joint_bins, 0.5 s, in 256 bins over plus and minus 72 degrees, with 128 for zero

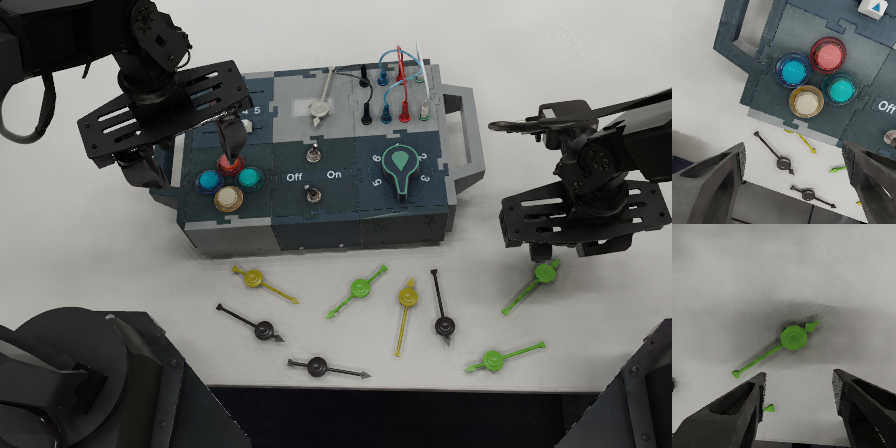R joints 34 -1 61 -2 29 30, 164 -177 74, 0 0 -100, 12 -99 0, 40. L joints -22 -15 46 0 59 -48, 219 205 172, 0 2 -100, 42 -91 -1, 64. Camera -105 6 706, 44 9 -90, 3 -100 -8

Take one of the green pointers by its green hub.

127 128 129 129 127 210 151 141 132 129 112 131 115 195
